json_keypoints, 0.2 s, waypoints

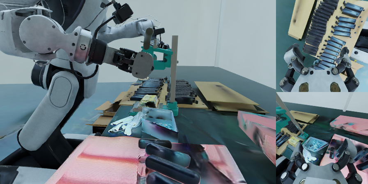R 352 -441 216, 88 38 -28, 39 -92 -1, 120. L 382 255 207, 39 -58 -72, -91 -36 -21, 120. Camera 390 -927 268, -12 96 -25, 99 12 0
{"right": {"points": [246.6, -486.3, 249.5, 325.1, -376.5, 216.5, 379.7, -505.6, 214.8]}, "left": {"points": [334.7, 323.8, 293.0, 317.7, 229.4, 192.4, 445.3, 279.9, 221.2]}}

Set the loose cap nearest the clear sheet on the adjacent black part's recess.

{"left": {"points": [332.7, 307.0, 291.4, 301.0, 222.0, 186.2, 434.9, 250.2, 216.3]}}
